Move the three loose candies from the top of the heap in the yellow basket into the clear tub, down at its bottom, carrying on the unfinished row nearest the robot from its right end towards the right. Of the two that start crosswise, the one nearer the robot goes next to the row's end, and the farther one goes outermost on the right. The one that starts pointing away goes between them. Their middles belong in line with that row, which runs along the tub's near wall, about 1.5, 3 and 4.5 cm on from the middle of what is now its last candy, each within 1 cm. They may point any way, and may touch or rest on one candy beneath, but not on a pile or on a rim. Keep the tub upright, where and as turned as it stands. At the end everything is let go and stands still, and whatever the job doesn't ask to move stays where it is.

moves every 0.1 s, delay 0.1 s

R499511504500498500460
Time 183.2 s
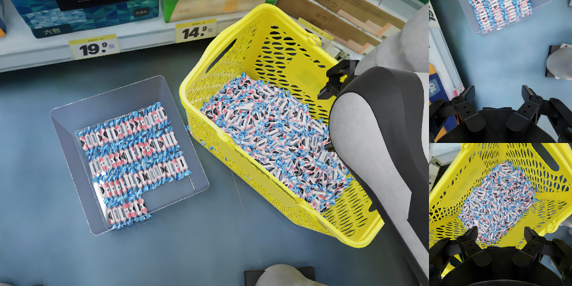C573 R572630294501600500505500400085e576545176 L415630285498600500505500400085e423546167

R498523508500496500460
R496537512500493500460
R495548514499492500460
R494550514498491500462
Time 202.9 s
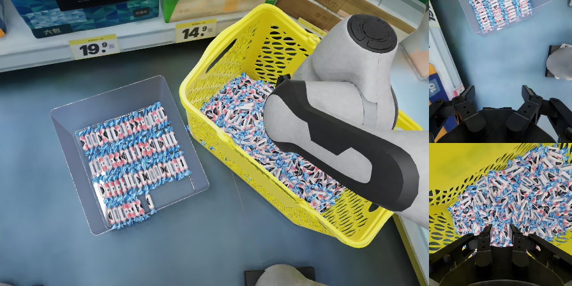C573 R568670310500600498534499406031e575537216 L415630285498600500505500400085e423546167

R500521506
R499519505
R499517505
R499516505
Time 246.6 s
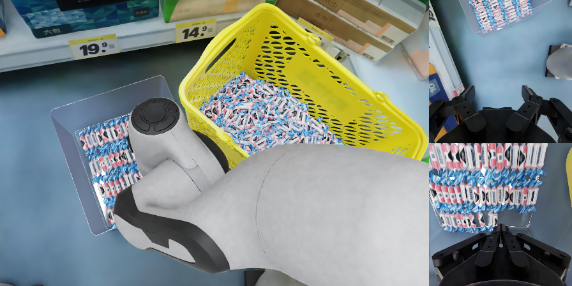C573 R505695270508597479592501538001e555543233 L415630285498600500505500400085e423546167

R506518502504499500499
R505515502504499500499
R505514502504499500499
R505511502504499500499
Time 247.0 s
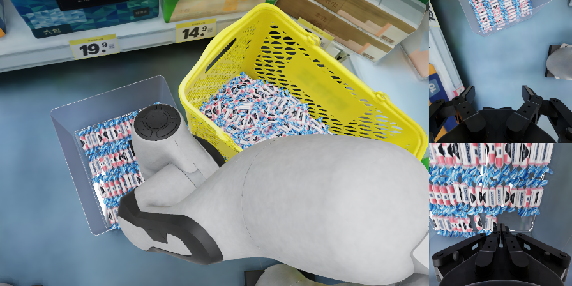C573 R506699269508597479592501539001e553545236 L415630285498600500505500400085e423546167

R504509502504499500499
R503507502504499500499
R500505501504499500499
R498504501504499500499
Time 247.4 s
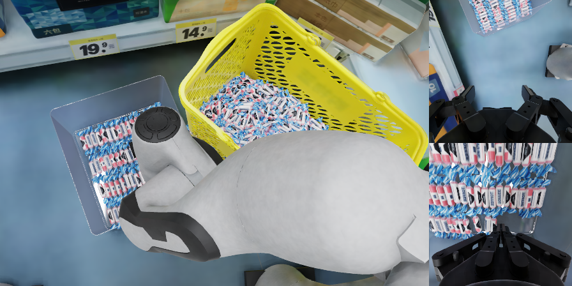C573 R506701269508597479592501539001e552545238 L415630285498600500505500400085e423546167

R496503500504499500499
R493503499504499500499
R494503499504499500499
R494503499504500500499
R496503500504500500499
R496503501504500500499
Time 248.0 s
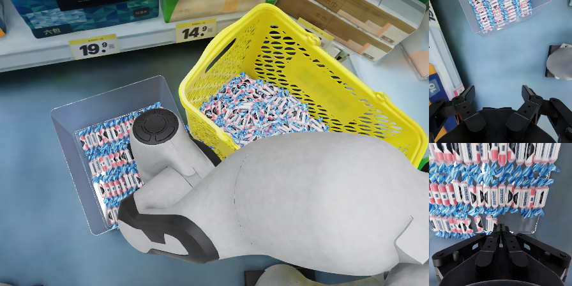C573 R505701269508597479592501539001e552545238 L415630285498600500505500400085e423546167

R497503501504500500499
R497503501504500500499
R498503500503499500499
R500503500
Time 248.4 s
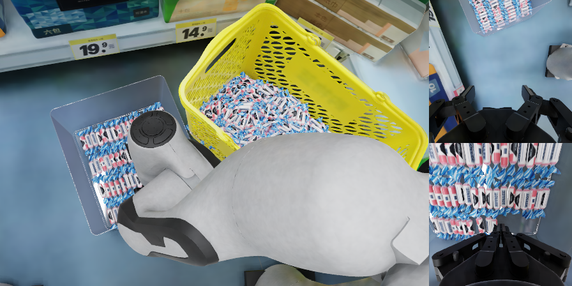C573 R504701269507598481592501539001e551546238 L415630285498600500505500400085e423546167

R503502501
R504501501
R504500501
R502499500
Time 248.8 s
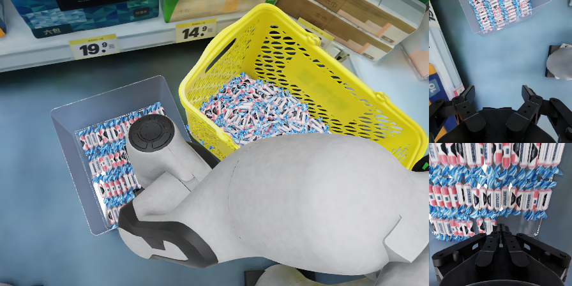C573 R504702269508598482592500540001e551546238 L415630285498600500505500400085e423546167

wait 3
R500489502
R501478505
R499460507
R497443508
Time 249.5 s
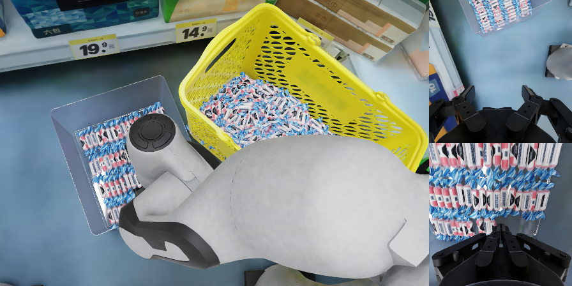C573 R504701270507598483592500540001e552545236 L415630285498600500505500400085e423546167

R493430508499500499540
R488423508498501500540
R486423505498501501540
R485427502497500501540
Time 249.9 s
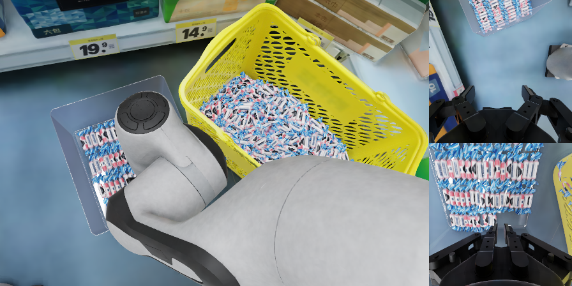C573 R502683274509598485592498540018e559540226 L415630285498600500505500400085e423546167

R487438499497500501540
R489449498496500501540
R492467496496500501540
R495481494495500500535
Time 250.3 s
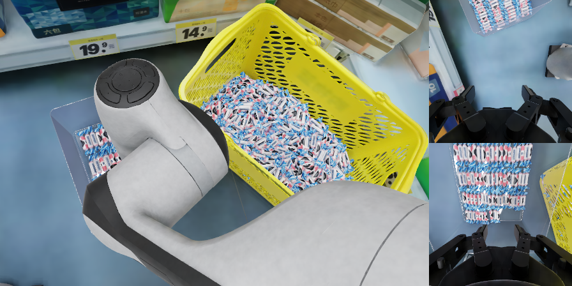C573 R498666276508599486592498540055e565538216 L415630285498600500505500400085e423546167

R497491493495500500525
R497495492495500500516
R497496493495500500507
R497496493495500501500
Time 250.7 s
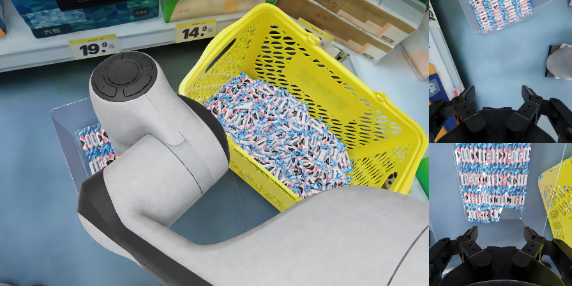C573 R498664276508599486592498540085e566538215 L415630285498600500505500400085e423546167

R497496495496500501500
R498497498
R500498501
hold
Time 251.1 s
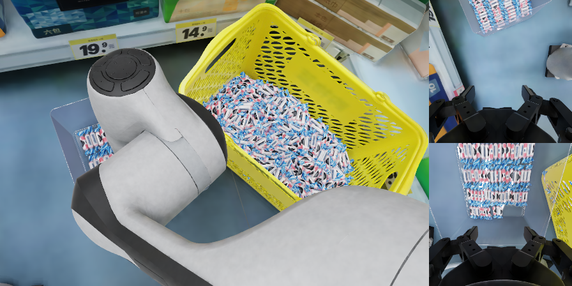C573 R497663274508598482592500539084e566538215 L415630285498600500505500400085e423546167

hold
hold
hold
hold
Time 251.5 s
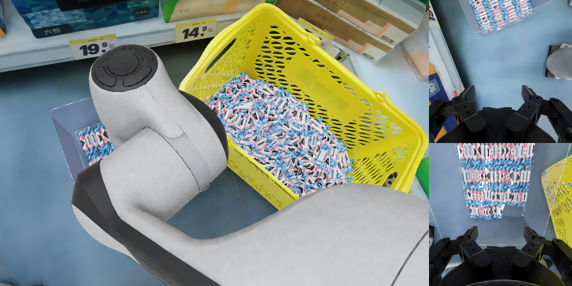C573 R497662274508598482592500539084e566538215 L415630285498600500505500400085e423546167

hold
hold
hold
hold
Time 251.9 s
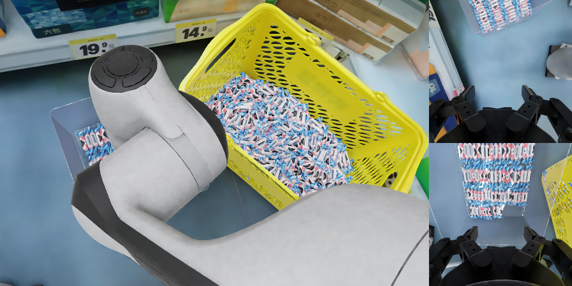C573 R497662274508598482592500540084e566538215 L415630285498600500505500400085e423546167

hold
hold
hold
hold
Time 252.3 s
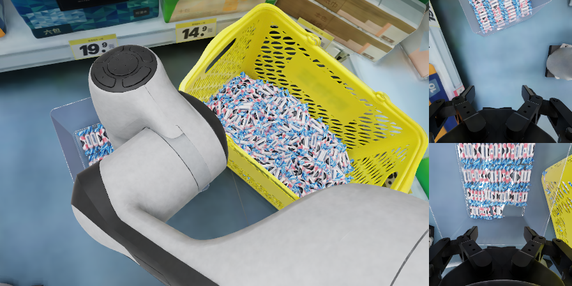C573 R497663274508598482592500540084e566538215 L415630285498600500505500400085e423546167

hold
hold
hold
hold
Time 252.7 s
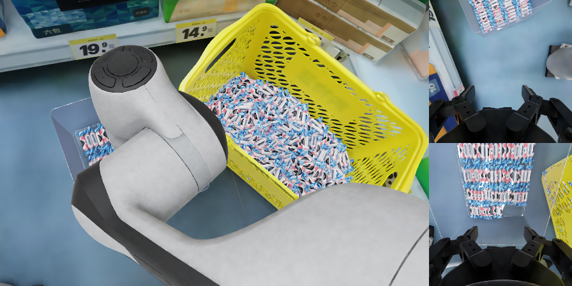C573 R497663274508598482592500540084e566538215 L415630285498600500505500400085e423546167

done
